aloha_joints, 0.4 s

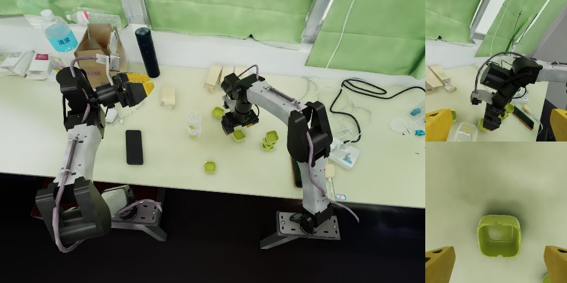R joints 37 125 103 -69 0 8, 337 -58 58, 0 0 -100, 48 -88 0, 73. L joints 18 63 45 18 78 -32, 297 233 334, 49 -87 0, -74 -42 52, 78. Camera -161 25 852, 48 1 -88, 7 -100 2
[0.307, 1.094, 0.794, 0.318, 1.365, -0.564, 0.83, 0.639, 2.174, 1.806, -1.204, 0.004, 0.142, 0.77]

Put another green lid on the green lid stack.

[0.307, 1.094, 0.794, 0.318, 1.365, -0.564, 0.83, 0.640, 2.181, 1.697, -1.113, 0.008, 0.137, 0.76]
